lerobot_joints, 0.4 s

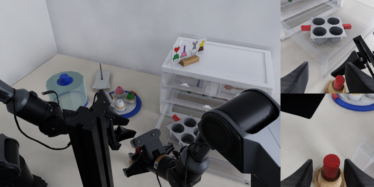R joints 50 111 -29 0 -45 0, 219 38 61, 46 70 -54, 83 -55 0, 39. L joints -48 76 -15 1 -26 0, 228 73 151, 62 -61 -50, -70 -72 0, 45. Camera -199 -140 657, 72 30 -62, 38 -93 0
{"right_j1.pos": 49.7, "right_j2.pos": 110.6, "right_j3.pos": -28.7, "right_j4.pos": 0.5, "right_j5.pos": -45.1, "right_j6.pos": -0.3, "right_grip.pos": 40, "left_j1.pos": -47.7, "left_j2.pos": 75.8, "left_j3.pos": -14.7, "left_j4.pos": 1.1, "left_j5.pos": -26.3, "left_j6.pos": -0.4, "left_grip.pos": 46}

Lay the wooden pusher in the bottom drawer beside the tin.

{"right_j1.pos": 49.8, "right_j2.pos": 110.8, "right_j3.pos": -29.2, "right_j4.pos": 1.4, "right_j5.pos": -45.3, "right_j6.pos": -0.7, "right_grip.pos": 39, "left_j1.pos": -47.7, "left_j2.pos": 75.8, "left_j3.pos": -14.7, "left_j4.pos": 1.1, "left_j5.pos": -26.3, "left_j6.pos": -0.4, "left_grip.pos": 47}
